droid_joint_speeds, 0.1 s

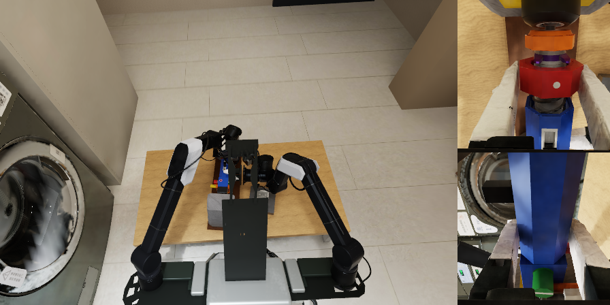R joints 32 135 -64 -72 53 63, 367 62 438, 12 99 -2, 0 -2 -100, 42. L joints -39 128 -123 42 26 -20, 464 62 445, 39 -5 -92, -12 -99 0, 52. Camera -189 39 1439, 56 1 -83, -3 -100 -3

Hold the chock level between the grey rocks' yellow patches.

[0.00, 0.00, 0.00, 0.00, 0.00, 0.00, 1.00, 0.10, -0.21, 0.50, -0.43, -0.37, 0.00, 0.89]
